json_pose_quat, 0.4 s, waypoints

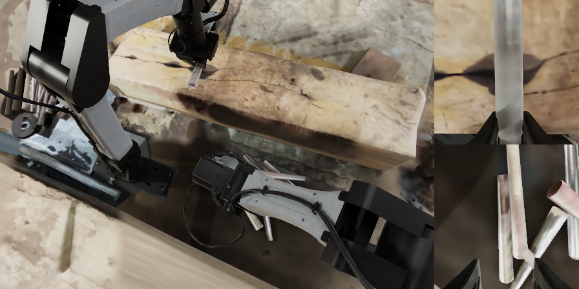R 43 42 112, 3 6 -100, 79 -62 -1, 41. L 308 247 206, -4 -1 -100, 7 -100 1, 19. Camera -10 5 862, 20 18 -96, 36 -93 -10
{"right": {"position": [0.043, 0.042, 0.112], "rotation": [0.019, -0.898, -0.438, -0.028], "gripper": 0.041}, "left": {"position": [0.308, 0.247, 0.206], "rotation": [0.004, 0.999, 0.036, -0.021], "gripper": 0.019}}

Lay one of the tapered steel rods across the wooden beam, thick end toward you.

{"right": {"position": [0.040, 0.033, 0.106], "rotation": [0.005, -0.896, -0.444, -0.016], "gripper": 0.040}, "left": {"position": [0.309, 0.248, 0.207], "rotation": [0.003, 0.999, 0.038, -0.020], "gripper": 0.000}}
